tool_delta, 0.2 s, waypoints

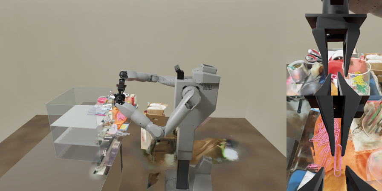R -231 643 1813, -6 80 -60, -99 -13 -8, 30. L -231 635 1776, -5 -5 100, 99 14 6, 9. Base. Head 0 34. Camera 851, 0 34 94, 100 0 0

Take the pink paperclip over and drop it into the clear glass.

R499501499500500500502 L500500500500500500497 B500500500 E500499
